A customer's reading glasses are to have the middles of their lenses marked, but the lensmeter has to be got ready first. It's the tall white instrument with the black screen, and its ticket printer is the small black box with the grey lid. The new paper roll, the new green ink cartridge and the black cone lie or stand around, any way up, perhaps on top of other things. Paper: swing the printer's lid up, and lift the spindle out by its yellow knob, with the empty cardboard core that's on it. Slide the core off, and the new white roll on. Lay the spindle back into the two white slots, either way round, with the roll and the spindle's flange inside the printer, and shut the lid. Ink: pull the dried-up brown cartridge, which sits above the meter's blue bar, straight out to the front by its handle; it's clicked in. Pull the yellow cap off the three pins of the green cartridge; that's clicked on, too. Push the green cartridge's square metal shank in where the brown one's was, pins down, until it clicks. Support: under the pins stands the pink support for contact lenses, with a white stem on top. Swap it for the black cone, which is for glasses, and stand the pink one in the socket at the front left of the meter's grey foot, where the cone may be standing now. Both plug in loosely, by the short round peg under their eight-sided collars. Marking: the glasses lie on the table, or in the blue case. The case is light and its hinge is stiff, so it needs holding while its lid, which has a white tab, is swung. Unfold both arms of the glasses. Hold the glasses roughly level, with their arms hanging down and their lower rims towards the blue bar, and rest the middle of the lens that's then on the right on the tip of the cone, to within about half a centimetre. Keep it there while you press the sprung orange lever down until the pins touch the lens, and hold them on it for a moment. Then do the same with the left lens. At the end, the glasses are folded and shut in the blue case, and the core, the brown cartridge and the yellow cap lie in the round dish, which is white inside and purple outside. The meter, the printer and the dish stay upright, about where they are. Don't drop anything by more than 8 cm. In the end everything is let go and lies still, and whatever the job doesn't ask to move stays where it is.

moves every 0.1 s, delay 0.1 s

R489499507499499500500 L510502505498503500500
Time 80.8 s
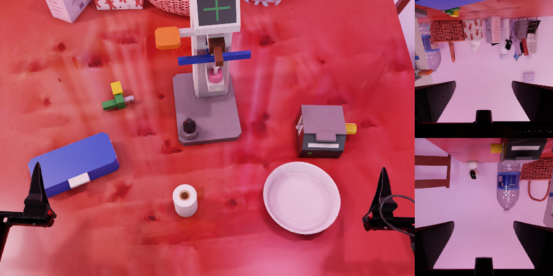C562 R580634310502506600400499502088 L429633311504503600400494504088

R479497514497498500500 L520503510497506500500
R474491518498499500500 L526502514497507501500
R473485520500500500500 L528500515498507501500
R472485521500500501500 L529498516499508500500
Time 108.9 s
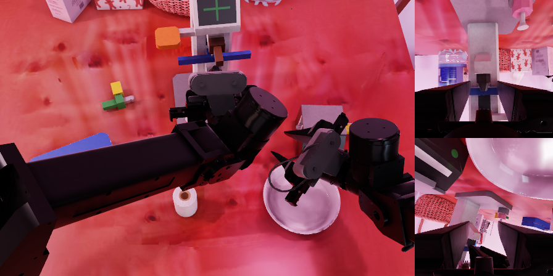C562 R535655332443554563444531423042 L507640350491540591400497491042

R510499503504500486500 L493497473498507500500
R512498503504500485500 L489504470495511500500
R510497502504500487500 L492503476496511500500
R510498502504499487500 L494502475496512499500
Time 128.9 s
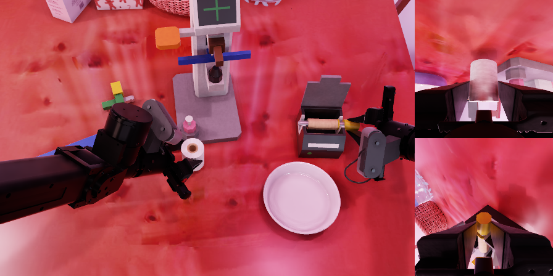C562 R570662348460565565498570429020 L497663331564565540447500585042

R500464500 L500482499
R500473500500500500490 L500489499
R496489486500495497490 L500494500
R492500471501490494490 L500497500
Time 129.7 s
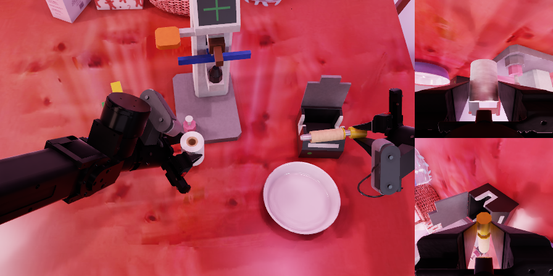C562 R567654333456568559516571431020 L497659330564566539447501585042

R489506470503488492490 L500497501
R488506471504489489490 L501496501
R488504480504493484490 L500496501
R491503491505497481490 L500496501
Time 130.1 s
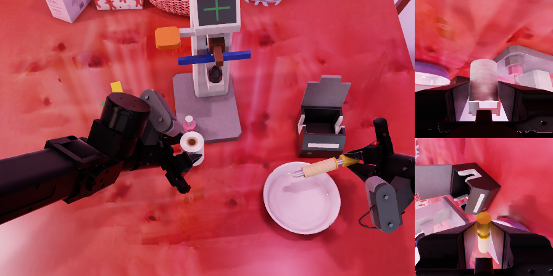C562 R561657322457571556535570437020 L497659330564566539447501585042

R493501497506500480490 L500497501
R495501499507502479490 L500497501
R495498500507503480490 L501496501
R495496501507503480490 L500496501
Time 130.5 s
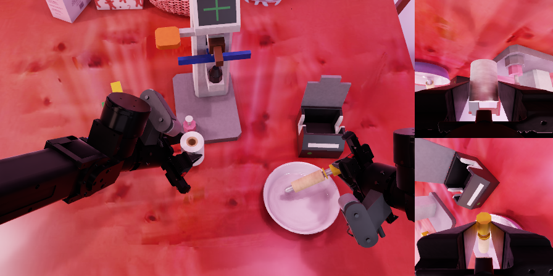C562 R557658320474576560554562443020 L497659330564566539447501585042

R494493501507503480490 L500497501
R493491500508504480490 L500497501
R495491499508504479490 L500496502
R497492499507504478490 L500496501
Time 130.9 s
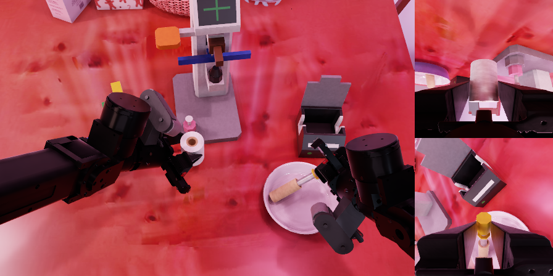C562 R552655319491574566567554449020 L497659330564566539447501585042

R500493499506505478490 L501497501
R501494498505505479490 L501497501
R506496499504504485490 L500497501
R510499500502504491490 L500497501
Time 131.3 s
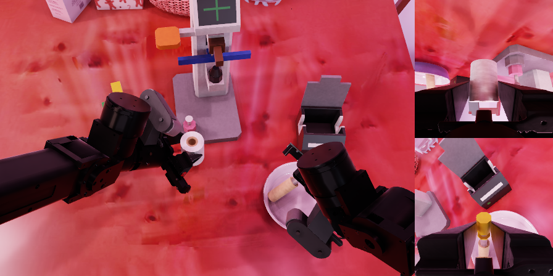C562 R548653319505570571576544452020 L497659330564566539447501585042

R520500503499503501490 L500497501
R528499505496503508490 L500497501
R529499507495500513490 L500497501
R523497508495498517490 L501497501
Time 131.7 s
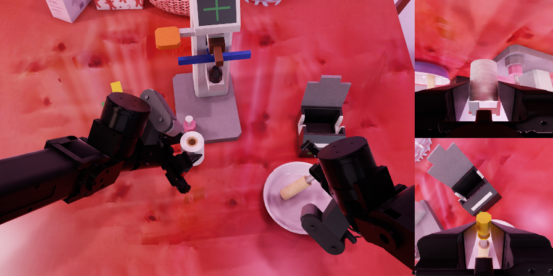C562 R558653320503574568570547446020 L497659330564566539447501585042

R522498509496498517490 L501497501
R520499509497497516490
R511499506499497510490
R509498506499497509490
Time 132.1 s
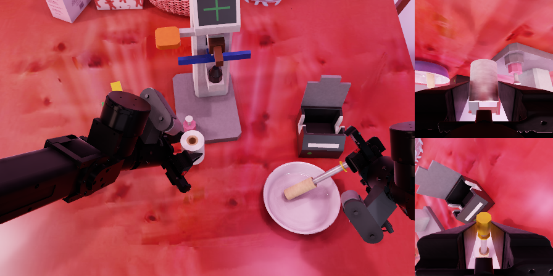C562 R566653322487576563560557444020 L497659331564566539447501585042

R511499506498499509490
R513498507499499508490
R508496506500499506490
R506495506500499505490
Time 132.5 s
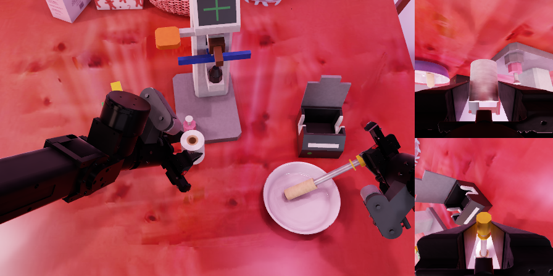C562 R570654323479576561554561442020 L497658331564566539447500585042

R505494505500499504490
R506494505500499504490
R506494504500499504490
R506494505500499503490
